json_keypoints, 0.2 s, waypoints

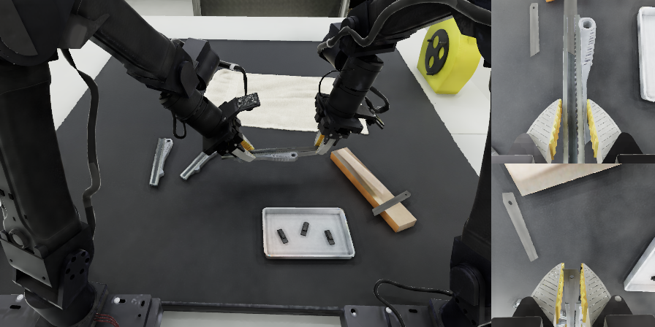R 332 -110 74, -4 26 -96, -99 -15 0, 12. L 308 35 75, 8 -65 -75, -99 -14 2, 22. Camera -185 19 509, 73 3 -69, 4 -100 0
{"right": {"points": [336.5, -141.3, 189.8, 347.6, -107.8, 74.0, 315.5, -112.5, 74.1]}, "left": {"points": [298.3, 113.9, 165.7, 287.2, 32.4, 75.8, 328.3, 38.3, 75.1]}}

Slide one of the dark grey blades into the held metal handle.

{"right": {"points": [336.4, -141.2, 189.5, 345.8, -107.9, 73.7, 317.2, -112.0, 73.8]}, "left": {"points": [298.2, 113.9, 165.7, 297.7, 34.1, 75.5, 317.5, 36.9, 75.1]}}
